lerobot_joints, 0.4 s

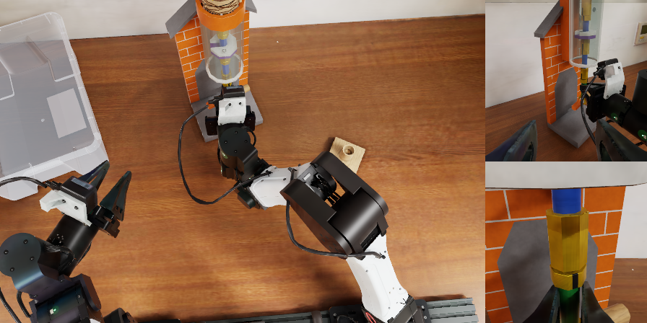R joints 40 128 63 65 38 -1, 487 23 143, 100 3 -1, 3 -100 0, 14. L joints 25 34 21 12 56 2, 264 218 270, 86 -51 -3, -51 -86 0, 39. Camera 23 29 893, 37 -3 -93, -8 -100 0
{"right_j1.pos": 39.8, "right_j2.pos": 127.6, "right_j3.pos": 63.3, "right_j4.pos": 64.6, "right_j5.pos": 38.3, "right_j6.pos": -0.8, "right_grip.pos": 14, "left_j1.pos": 25.3, "left_j2.pos": 33.7, "left_j3.pos": 20.6, "left_j4.pos": 12.2, "left_j5.pos": 56.5, "left_j6.pos": 1.8, "left_grip.pos": 40}

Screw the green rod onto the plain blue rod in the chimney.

{"right_j1.pos": 34.8, "right_j2.pos": 124.9, "right_j3.pos": 57.8, "right_j4.pos": 67.3, "right_j5.pos": 19.8, "right_j6.pos": -0.5, "right_grip.pos": 0, "left_j1.pos": 25.3, "left_j2.pos": 33.7, "left_j3.pos": 20.6, "left_j4.pos": 12.2, "left_j5.pos": 56.5, "left_j6.pos": 1.8, "left_grip.pos": 40}
